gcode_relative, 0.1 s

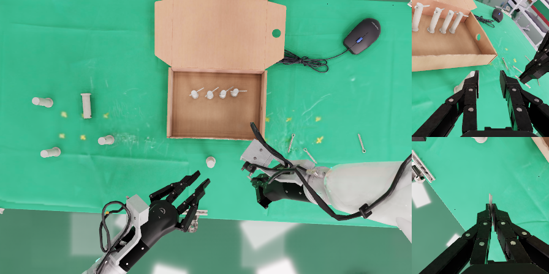R 319 -109 85, -14 30 -94, 75 -59 -30, 3. L 326 21 110, 65 -68 -34, -46 -70 54, 28. Camera 455 -1 871, -4 1 -100, 1 -100 -1

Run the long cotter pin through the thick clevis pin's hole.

T1 G91 G1 X2.5 Y10.6 Z4.9 A3.1 B3.2 C-9.0 S0.0
T2 G91 G1 X-4.7 Y-2.2 Z1.0 A-1.5 B2.3 C3.3 S17.7
